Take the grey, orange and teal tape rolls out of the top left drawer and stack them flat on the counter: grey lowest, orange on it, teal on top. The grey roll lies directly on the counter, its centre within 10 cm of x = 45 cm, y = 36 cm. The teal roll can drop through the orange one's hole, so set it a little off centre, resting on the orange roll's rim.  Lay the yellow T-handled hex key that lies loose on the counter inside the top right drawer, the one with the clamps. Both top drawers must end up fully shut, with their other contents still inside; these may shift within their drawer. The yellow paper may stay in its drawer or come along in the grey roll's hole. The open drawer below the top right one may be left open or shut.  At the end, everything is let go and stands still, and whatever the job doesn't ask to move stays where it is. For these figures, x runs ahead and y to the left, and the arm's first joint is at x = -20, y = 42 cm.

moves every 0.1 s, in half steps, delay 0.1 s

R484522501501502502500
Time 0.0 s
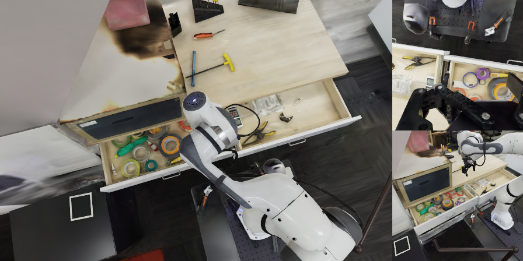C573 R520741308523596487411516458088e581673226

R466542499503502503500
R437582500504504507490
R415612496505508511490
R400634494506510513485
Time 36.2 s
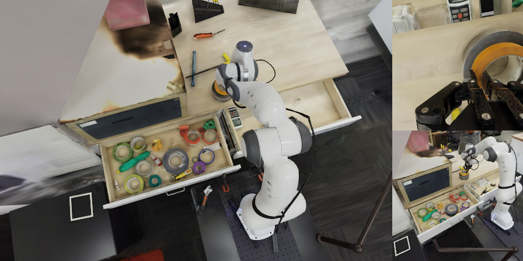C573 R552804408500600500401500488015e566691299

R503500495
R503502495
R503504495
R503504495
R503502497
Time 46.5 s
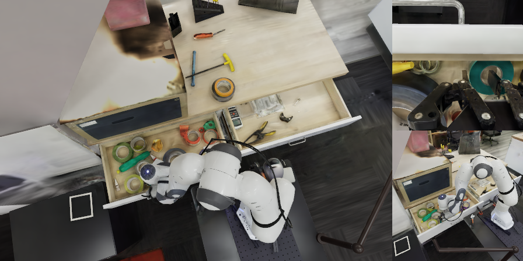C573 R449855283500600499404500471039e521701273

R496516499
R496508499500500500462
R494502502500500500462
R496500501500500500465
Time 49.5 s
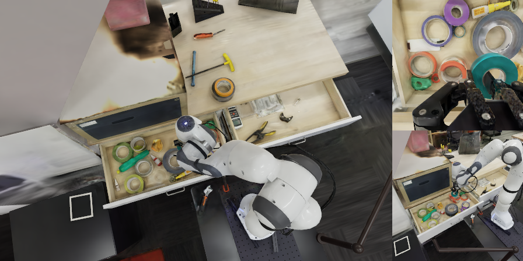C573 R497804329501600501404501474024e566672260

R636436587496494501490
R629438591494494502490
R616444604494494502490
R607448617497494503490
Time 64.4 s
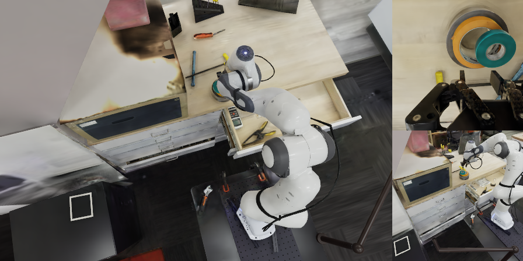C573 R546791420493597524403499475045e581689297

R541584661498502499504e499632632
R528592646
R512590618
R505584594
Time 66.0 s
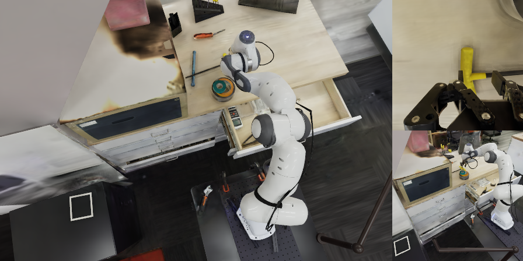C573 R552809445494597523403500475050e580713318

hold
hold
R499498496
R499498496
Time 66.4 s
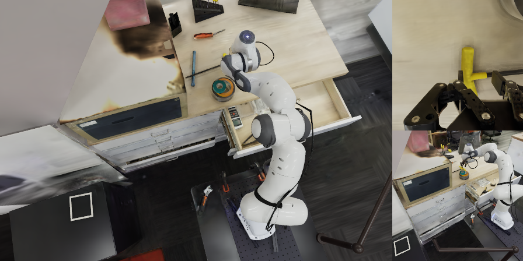C573 R552809445495597523403500476050e580714318

R499498496
R499498496
R499498496
R499498496
R499498496
R499498496
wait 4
R510512505500498500500
R517524514500494500500
R520538517500492500500
R519550522501492502500
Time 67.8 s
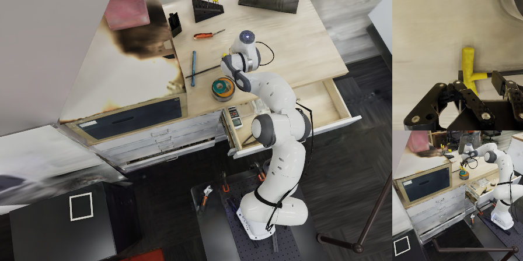C573 R553811445495597522403501476050e580715319

R513554523501492502500
R507550525503492503500
R502542527503494503500
R500534527505494503500
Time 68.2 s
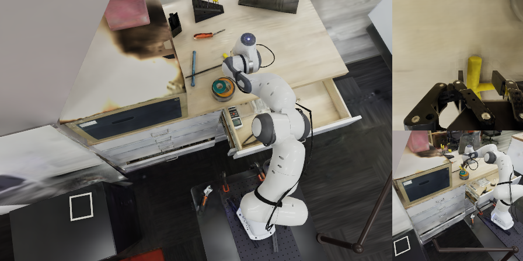C573 R555817445495598520403500475050e581717320

R500522527505494503500
R500514527507494502500
R499510525507494502460
R499508525507494502460
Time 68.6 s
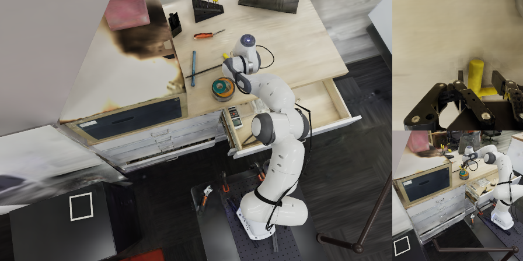C573 R555818445494598520403500475042e581719321

R499510523505494503460
R499510523505494503464
R498510521504496501474
R498510515502498501479
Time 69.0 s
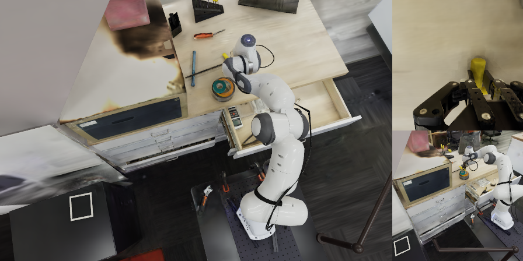C573 R555818447494597522404500473022e581719321

R496508509502498501479
R497508505501498502479
R496508501
R497508497
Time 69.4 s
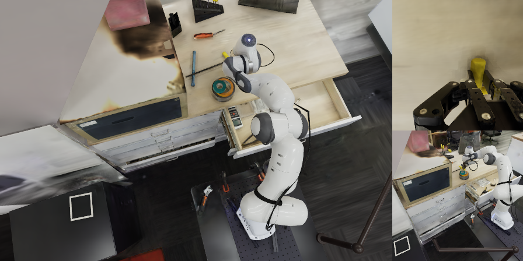C573 R555818448493597523404500472022e581721322

R496508495
R496508495
R500484494
R502460491497502505490
R522438491496502507490
R543418491496504509490
R589412491494504508490
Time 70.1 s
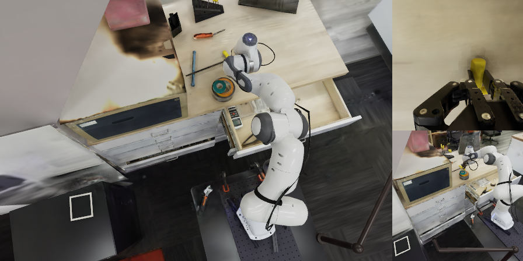C573 R557816450491597524404498472022e583720321

R624412489493506506490
R648418486493506504490
R658422483493506504490
R656432471493506504490
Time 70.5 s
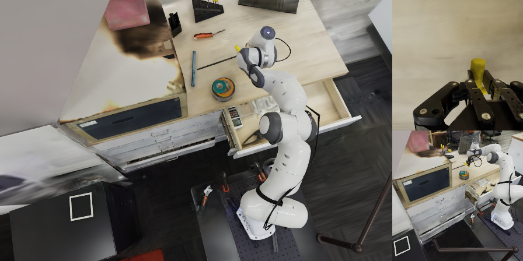C573 R579807452491597524403497475021e591719320

R653440459493506504490
R647452440493504506490
R645460424493502506490
R636472404493500506490
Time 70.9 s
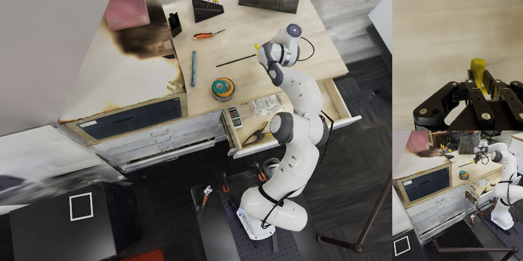C573 R608803448491597524402496478021e602716315

R631480386493498504490
R624486374493498504490
R620490369
R617492366
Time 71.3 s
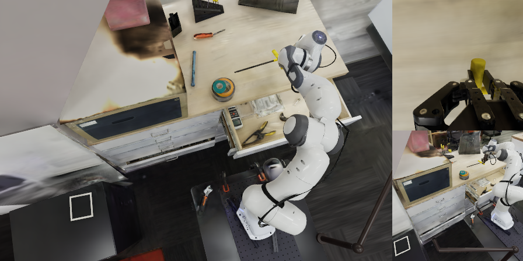C573 R629805438489597522403494478021e611713310

R616492364
R614492364
R613492367
R612494369
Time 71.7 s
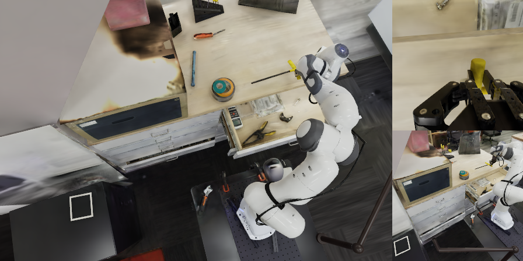C573 R652808422489597522403494478021e619708302

R612496371
R610506376499500504490
R606518379e523474451
R595546389e527490465
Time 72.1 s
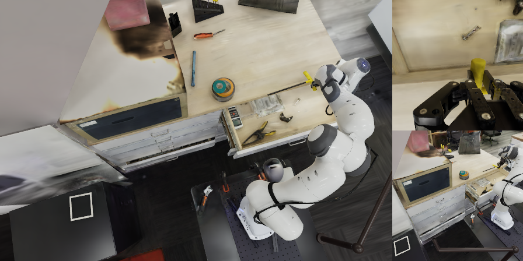C573 R673812406488597521403493477021e626708295

R583572401
R558608420499502502490
R538634439
R522640454
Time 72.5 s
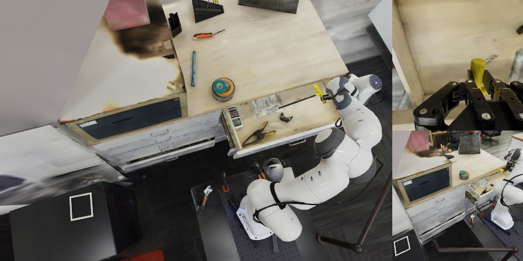C573 R687827393488597521403493477021e632712293

R513636465
R508610477
R507588488
R507558496
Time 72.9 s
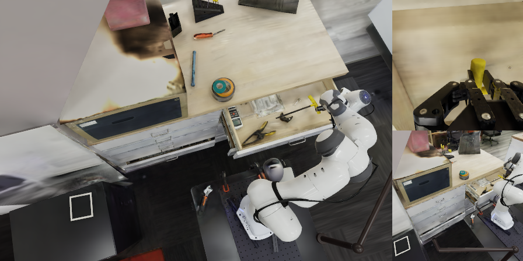C573 R688849388487597520403491477021e637723294

R507540502
R507524502
R507516502
R504502501
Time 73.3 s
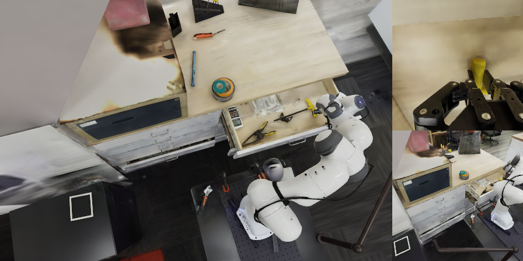C573 R688856388486597521403491478022e639728295

hold
R501502498
R501502496
R501502496
R499502496
R499502496
R499502496
R499502496
R498502494
R499502498496500501523
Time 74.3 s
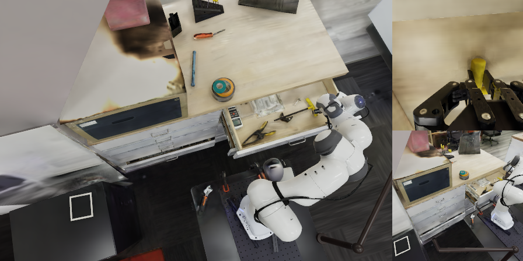C573 R689856389487597522403492477021e639729296

R498500501496500501523
R498500501496500501523
R498498499496502501514
R500468494
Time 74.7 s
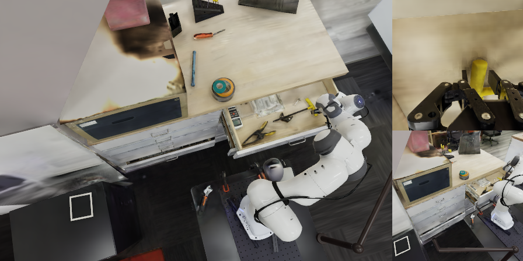C573 R689858390487597521403492477044e639730296

R503440489
R502404479
R499372469
R493348448499500502500
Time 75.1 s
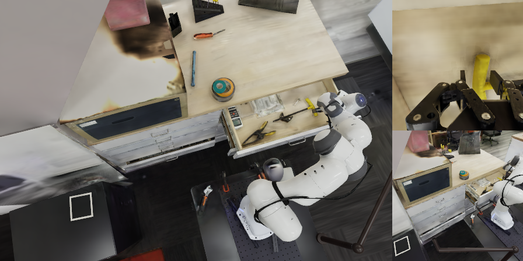C573 R691851391488597522403493477044e638726295

R484338430501500504500
R470350405503498503500
R462368386505496503500
R460404355507494502500
